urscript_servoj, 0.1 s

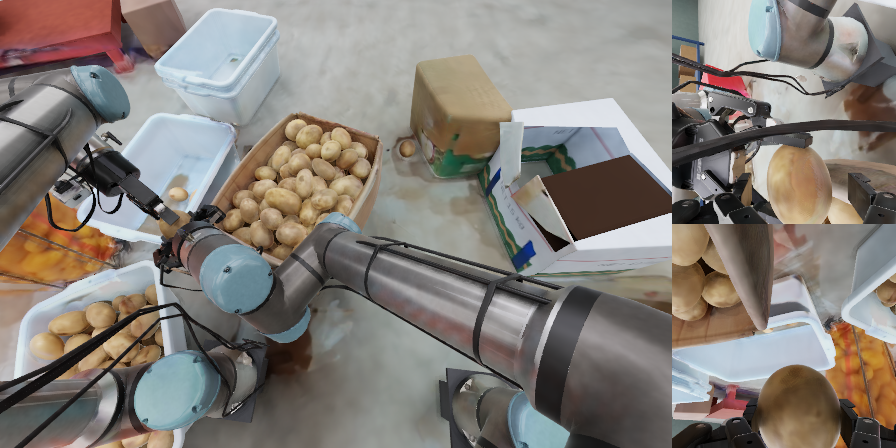R joints 146 -71 110 -186 -87 -2, 278 375 454, 42 73 -53, -87 50 0, 64. L joints 108 -87 103 -56 -124 59, 283 383 459, -42 -73 -54, 19 51 -84, 79. Camera 82 17 933, 44 8 -90, 11 -99 -4
servoj([2.5501, -1.2465, 1.9240, -3.2528, -1.5127, -0.0318]) # right
rq_move(70) # right
servoj([1.8936, -1.5249, 1.7936, -0.9756, -2.1639, 1.0343]) # left
rq_move(25) # left

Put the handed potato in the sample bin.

rq_move(188) # right
servoj([1.8755, -1.5475, 1.8404, -1.0088, -2.1770, 1.0185]) # left
rq_move(26) # left
